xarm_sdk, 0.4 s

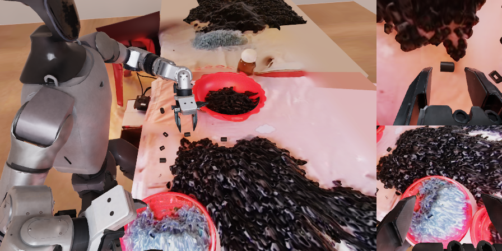R 169 -274 192, 74 30 -60, 37 -93 -1, 81. L 242 104 30, 4 -48 -88, -99 -12 2, 39. Camera 233 -435 616, 2 69 -73, 100 -2 0
right.set_servo_cartesian([169.1, -273.6, 191.7, -178.7, -53.2, 20.8])
right.set_gripper_position(850)
left.set_servo_cartesian([241.7, 104.3, 30.4, 178.9, -28.6, -82.4])
left.set_gripper_position(404)

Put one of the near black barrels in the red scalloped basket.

left.set_servo_cartesian([241.6, 99.7, 13.2, 178.7, -28.0, -82.8])
left.set_gripper_position(0)
